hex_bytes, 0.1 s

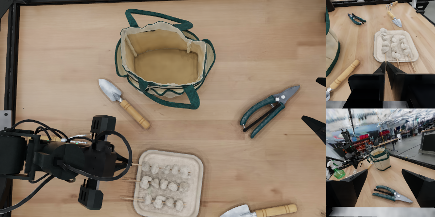R 233 543 78, -89 16 43, 45 26 85, 80. L -132 652 -41, 72 68 -12, -15 -1 -99, 1. Camera 706, -8 99 12, 100 8 0

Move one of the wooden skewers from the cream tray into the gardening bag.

80080080080080080000080782577481C73B7D3FFF
